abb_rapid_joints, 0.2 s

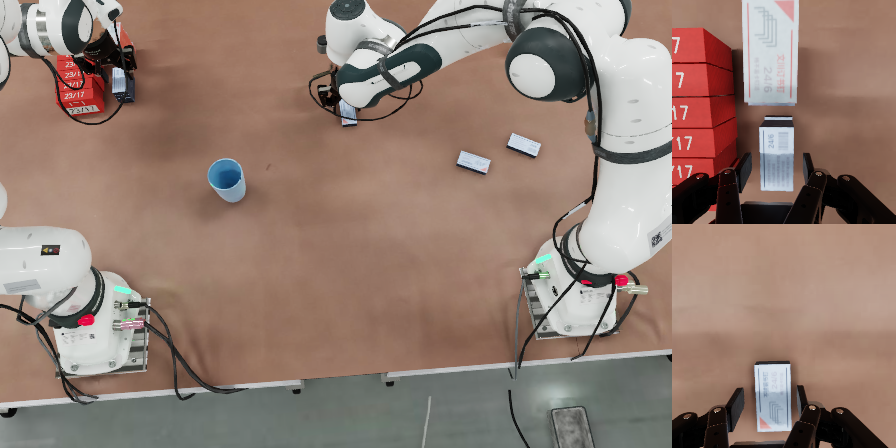R joints 33 39 12 -103 -12 142 51, 453 -66 22, 1 0 -100, 4 -100 0, 58. L joints -4 22 0 -124 1 146 -7, 563 501 65, 0 0 -100, 5 -100 0, 59. Camera -277 4 1184, 34 -2 -94, -8 -100 -1
T_ROB_R: MoveAbsJ [33.1,39.3,12.3,-103.5,-12.3,142.0,50.9], vmax, fine, tool0;
T_ROB_R: g_MoveTo 58.5;
T_ROB_L: MoveAbsJ [-3.6,22.3,0.0,-124.3,1.5,146.4,-7.0], vmax, fine, tool0;
T_ROB_L: g_MoveTo 58.5;

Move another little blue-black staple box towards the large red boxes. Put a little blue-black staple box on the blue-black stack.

T_ROB_R: MoveAbsJ [29.5,30.8,13.7,-109.5,-10.1,139.0,48.9], vmax, fine, tool0;
T_ROB_R: g_MoveTo 58.3;
T_ROB_L: MoveAbsJ [-4.8,16.6,-0.9,-125.0,1.7,140.9,-9.2], vmax, fine, tool0;
T_ROB_L: g_MoveTo 58.0;
